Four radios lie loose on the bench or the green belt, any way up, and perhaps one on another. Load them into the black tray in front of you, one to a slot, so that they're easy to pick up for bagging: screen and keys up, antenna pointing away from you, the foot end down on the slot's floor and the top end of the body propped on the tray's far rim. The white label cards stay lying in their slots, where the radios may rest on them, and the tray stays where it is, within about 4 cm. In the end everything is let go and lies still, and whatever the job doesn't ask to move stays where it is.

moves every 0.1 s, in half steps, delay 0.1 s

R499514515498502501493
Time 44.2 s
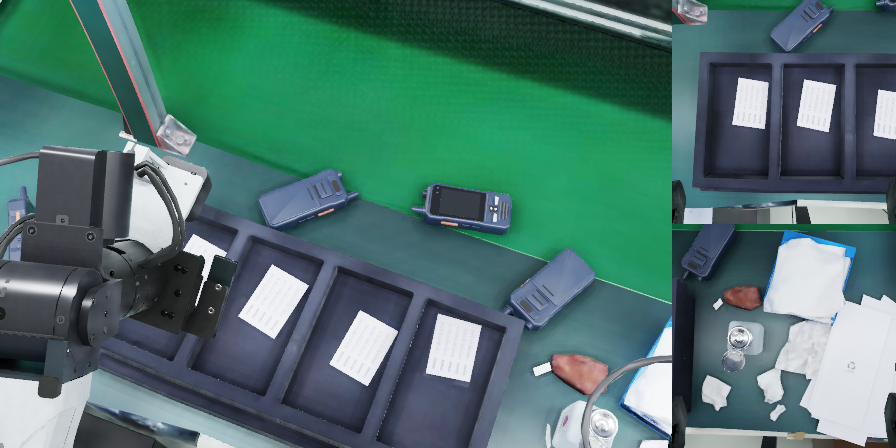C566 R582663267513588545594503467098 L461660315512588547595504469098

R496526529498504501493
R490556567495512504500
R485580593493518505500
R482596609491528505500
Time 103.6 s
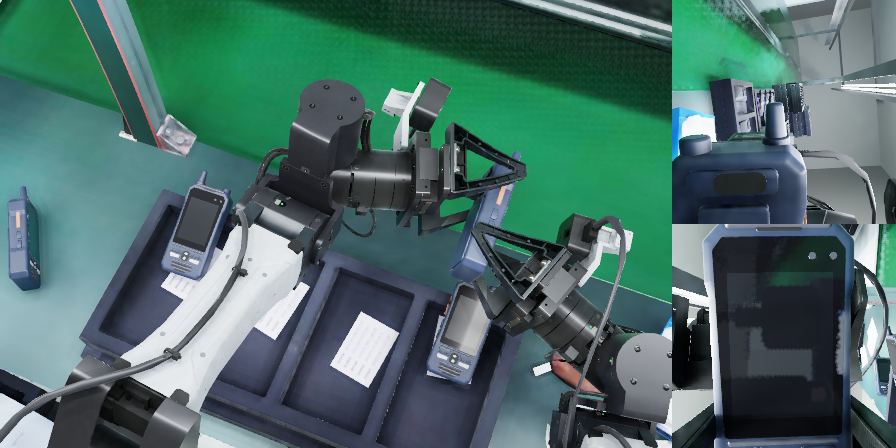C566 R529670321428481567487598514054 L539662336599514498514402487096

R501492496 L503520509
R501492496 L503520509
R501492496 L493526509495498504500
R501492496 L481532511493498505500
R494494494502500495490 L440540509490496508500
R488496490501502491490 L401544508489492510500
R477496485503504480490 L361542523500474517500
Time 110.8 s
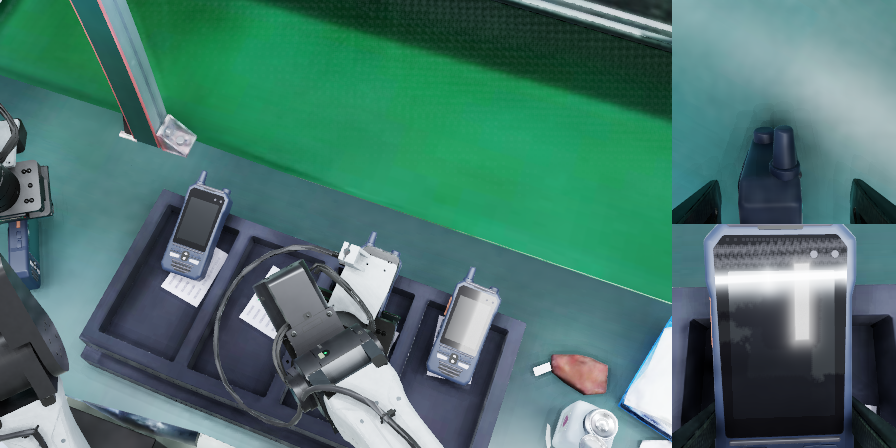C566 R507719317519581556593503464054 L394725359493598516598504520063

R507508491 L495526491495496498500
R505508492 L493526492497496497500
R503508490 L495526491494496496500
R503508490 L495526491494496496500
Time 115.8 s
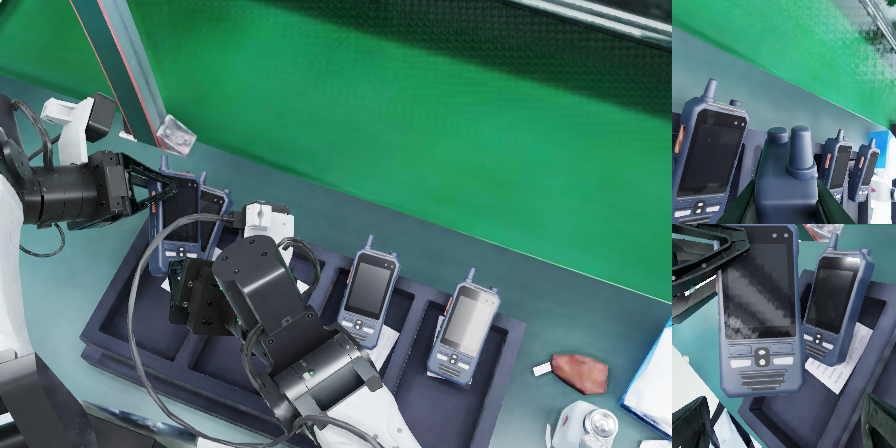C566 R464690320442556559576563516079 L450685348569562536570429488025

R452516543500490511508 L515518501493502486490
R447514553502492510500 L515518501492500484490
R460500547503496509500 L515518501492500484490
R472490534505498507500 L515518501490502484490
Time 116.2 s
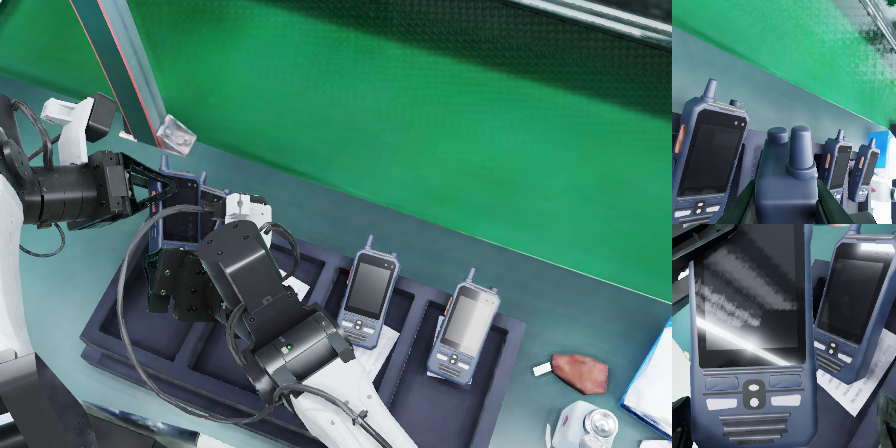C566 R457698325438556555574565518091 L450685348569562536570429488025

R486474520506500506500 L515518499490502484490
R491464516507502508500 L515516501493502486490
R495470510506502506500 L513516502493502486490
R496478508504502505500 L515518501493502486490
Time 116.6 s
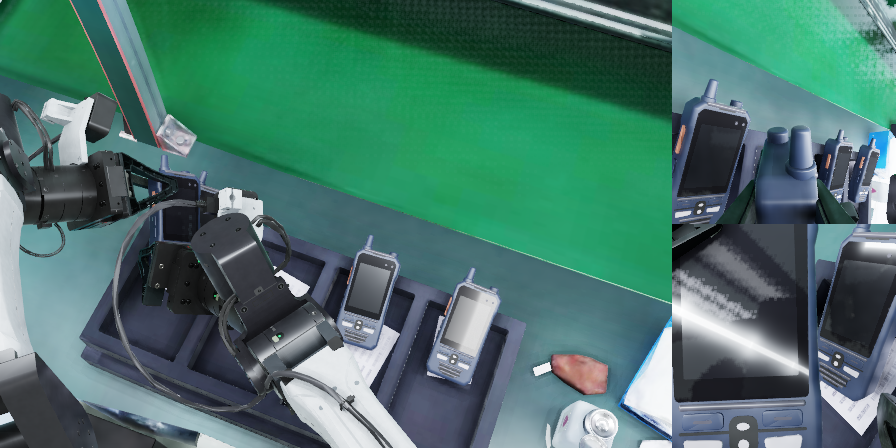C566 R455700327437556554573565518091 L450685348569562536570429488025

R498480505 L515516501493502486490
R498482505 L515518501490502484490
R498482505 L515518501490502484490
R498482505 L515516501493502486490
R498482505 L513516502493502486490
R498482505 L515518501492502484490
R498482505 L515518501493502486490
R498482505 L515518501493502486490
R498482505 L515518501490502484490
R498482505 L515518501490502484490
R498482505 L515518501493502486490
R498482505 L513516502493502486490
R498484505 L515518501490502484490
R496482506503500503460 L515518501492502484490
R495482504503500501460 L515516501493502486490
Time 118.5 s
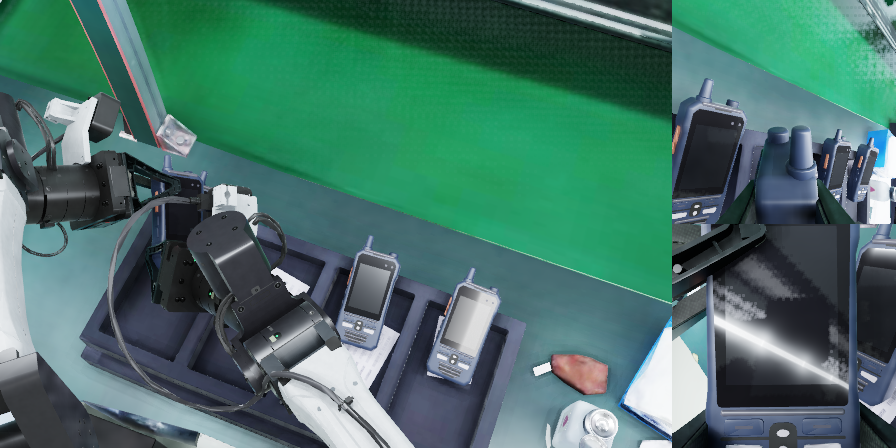C566 R454698328435553554572567520054 L451685348570562536569429488025

R502494506 L511518500493500486490
R501494504 L511518500493500486490
R501494504 L511518500493500486490
R501494504 L511518500493500486490
R501494504 L511518500493500486490
R501494504 L511518500493500486490
R501494504 L511516500493500488490
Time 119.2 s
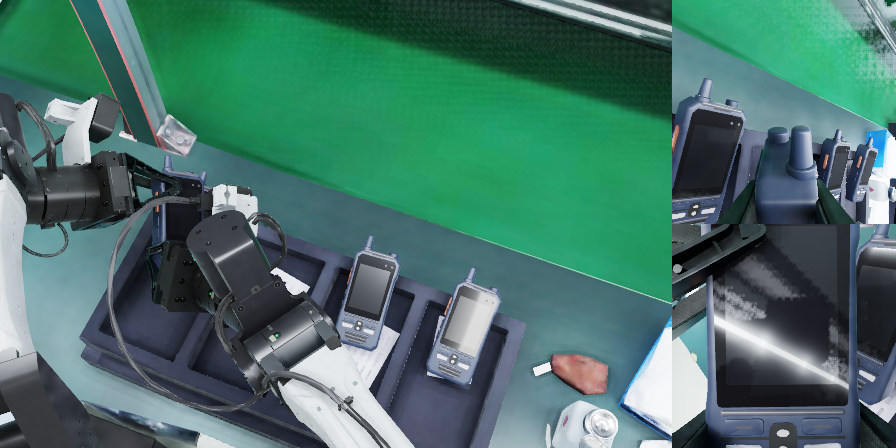C566 R454698327435554554572566520054 L451685348570562536569428488025

R499490504 L509514501492500490490
R499488504 L506510500492500490490
R497484503 L506508500495500491490
R499484504 L506506500495500491490
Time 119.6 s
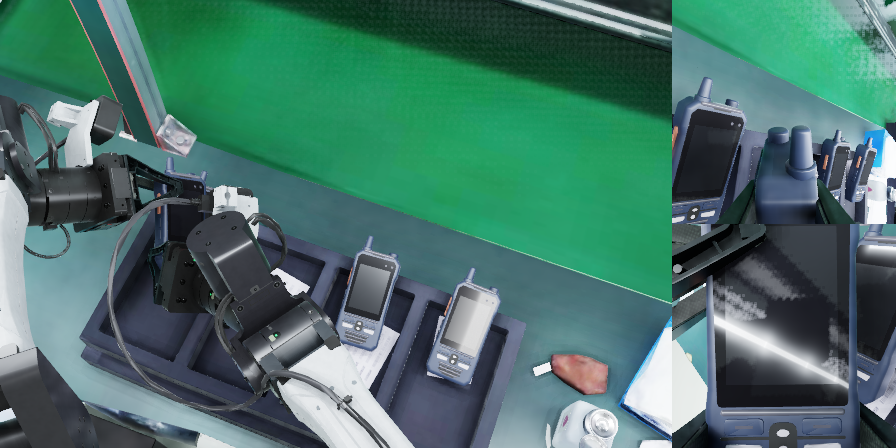C566 R454699328436555554573566519054 L452686348571561535568427488025

R497484503 L506506500495500491490
R497484503 L506506500495500491490
R499484503 L506506500495500491490
R497484503 L506506500495500491490
R497484503 L506506500495500491490
R497484503 L504504499495500491490
R497482503 L504502499494498494490
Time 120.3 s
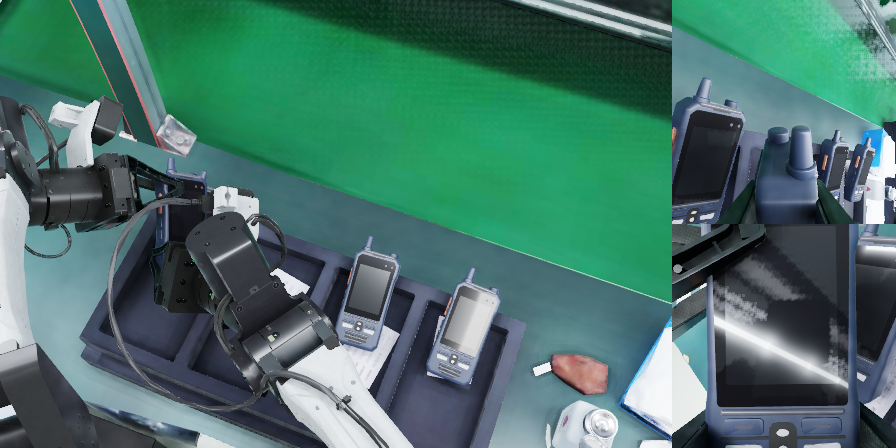C566 R454700328437556555574565519054 L452687349572560535567426488025

R497480503
R497478503 L504498499
R496478501
R496480501
R496478501
R496480501
R497478503 L502498499497498497540
R497478503 L502498499497498497540
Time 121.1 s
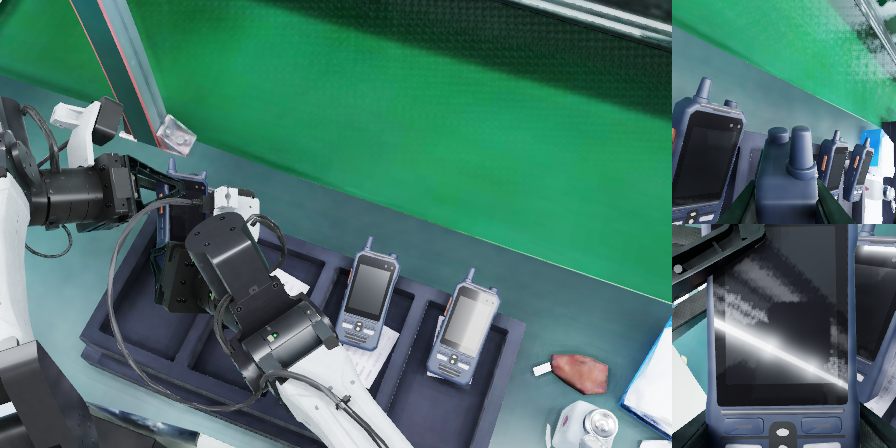C566 R455700328438556555574565518054 L452687349573559534565425489032

R496480501 L499502498500500500536
R498484501 L495508498501502508511
R498484501506496500490 L493510498502502510505
R498484501506494500490 L491510499502502512500
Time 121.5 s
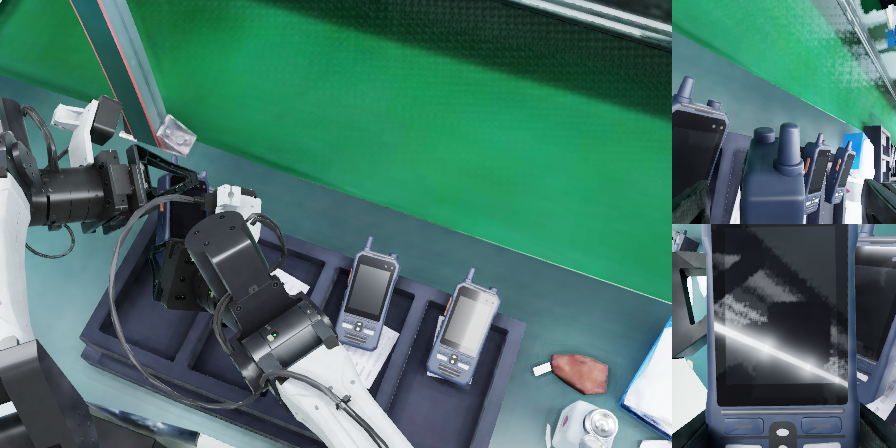C566 R454699328438555555573567515054 L453686349576555534561421492074

R498484501506494498490 L489512500505502513500
R498486501506494500490 L489512500505504513500
R513492500505502492490 L488510496503504514500
R528504496503508484490 L484506497505504513500
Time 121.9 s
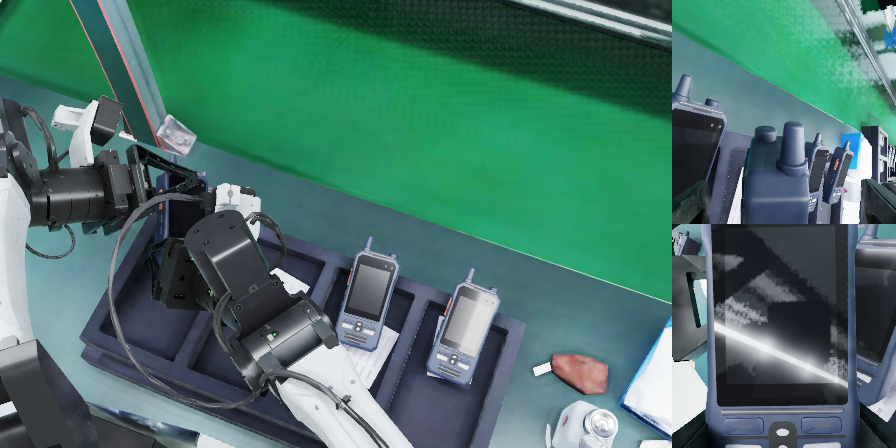C566 R454698328437555555572567516054 L454686348577555534560420493074

R556510497504522469490 L475498496507504514500
R580508497505536456490 L466490495510504516500
R592510501505544443490 L452480496513504519500
R595502504508550440490 L443472495518504519500
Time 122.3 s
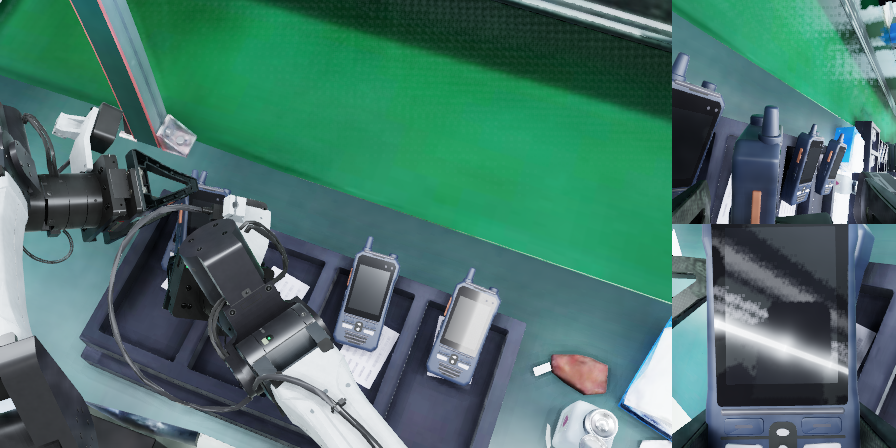C566 R461706325453568556583555504054 L453686346578555531558419497074

R590490514512552438490 L437476497518506519500
R585498518511554436490 L435482498516506520500
R579524518507552438490 L438484499516508520500
R571542515506548440490 L443482495518508521500
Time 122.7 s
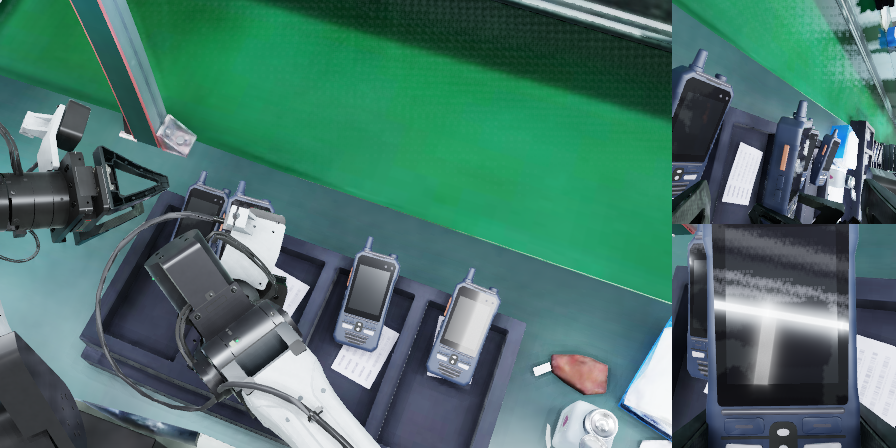C566 R471706323489578561595527483054 L446682344578554531557418499074

R557534516507536455490 L454486496520508520500
R542514517511526466490 L463490497518508521500
R531494514511516479490 L473494497516508520500
R524486513511510483490 L478498499513508519500
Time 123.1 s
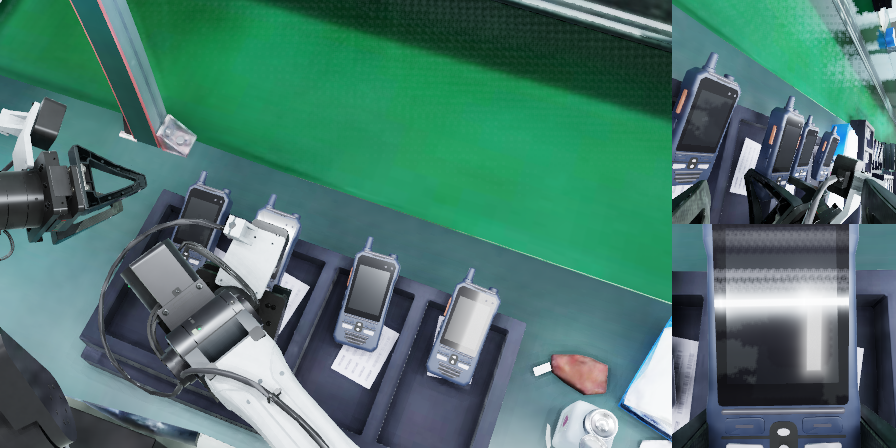C566 R476713323514579560594508467054 L442679344578554532558419497074

R521498505505506485490 L482494496513506519500
R519514499501502485490 L483490494514506521500
R520518497498500484490 L483492494514506521500
R520516497498500484490 L483492494514506521500
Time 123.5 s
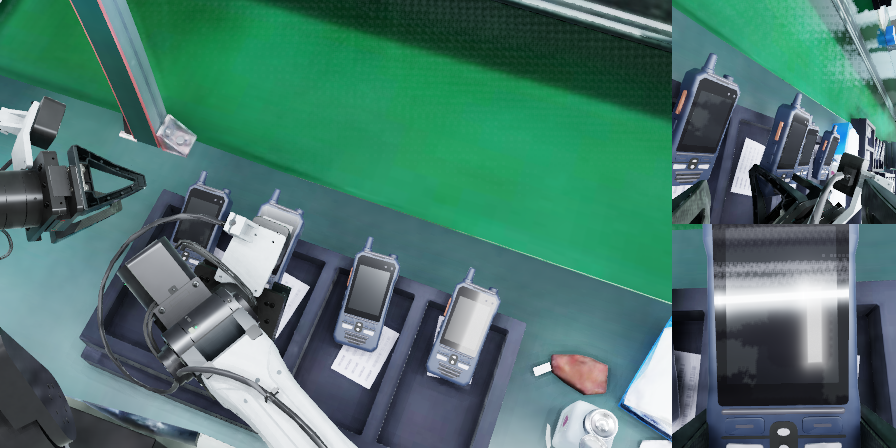C566 R476712324516578561593509465054 L442679343578554532558419496074

R521514499498500484490 L483492494514506521500
R521514499498500484490 L483492494513506519500
R521512499499500485490 L483492494513506519500
R519508499499500485490 L483492494511504519500
R521508499499500485490 L485492495511504517500
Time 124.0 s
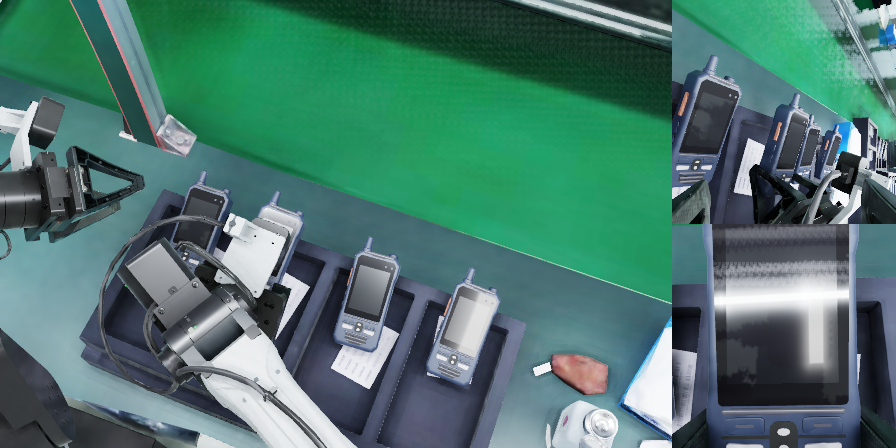C566 R476713324516578561593508465054 L441679343578554532559419494074

R519508499499500485490 L485492495509504518500
R519506499501500485490 L485492495509504518500
R519506499502500487490 L485492495509504518500
R519506499502500487490 L486492492509504518500
R519506499501500485490 L486492492508504516500
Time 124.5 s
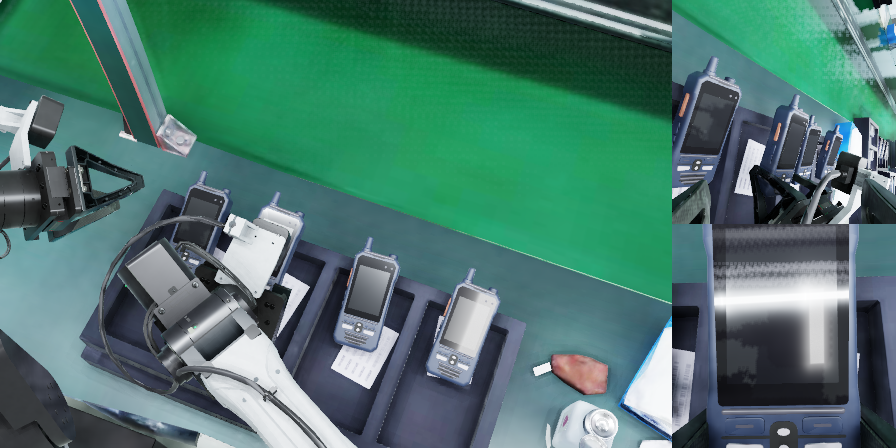C566 R476713324516578560593508465054 L441679344577555532559420493074

R521508499499500485490 L489494493507504514500
R519506499499500485490 L490492495507502512500
R519506499501500485490 L492492495507502512500
R519506499502500487490 L492492495507502512500
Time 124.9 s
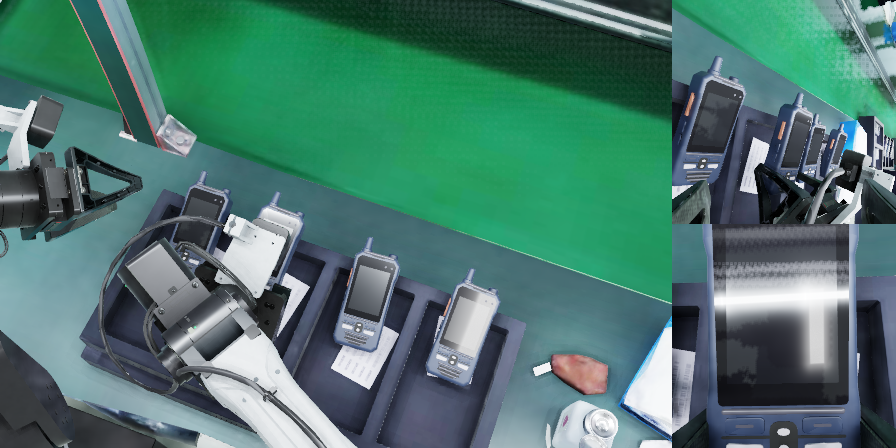C566 R477713324516578560593507465054 L441679343577556532561421493074

R520504501502500487490 L492492495507502512500
R519506499502500487490 L492492495507502512500
R519506499501500485490 L492492495507502512500
R519506499501500485490 L492490496508502510500
